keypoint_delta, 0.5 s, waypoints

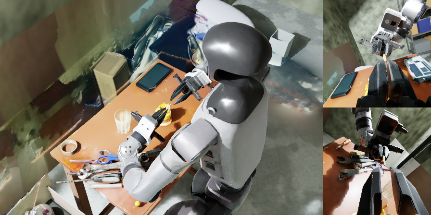R 33 919 832, -61 0 -79, -61 -63 47, 12. L 1 921 790, 64 -17 75, 75 34 -57, 2. Camera 1049, -1 75 66, 100 1 0

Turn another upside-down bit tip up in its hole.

R486497484501500500505506495 L500500500497498503503501497
